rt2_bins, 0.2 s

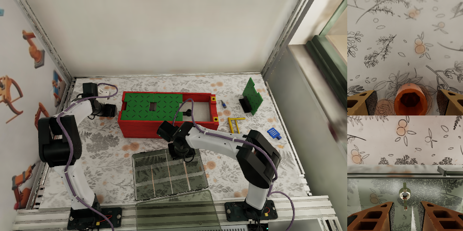R 230 -39 46, 13 0 -99, 13 -99 2, 25. L 486 319 34, 48 -7 -87, -14 -99 0, 61. Camera -102 16 879, 54 -3 -84, -5 -100 1

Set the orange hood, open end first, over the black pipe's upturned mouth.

0 128 128 128 128 128 128 186 128 128 128 128 128 128 91
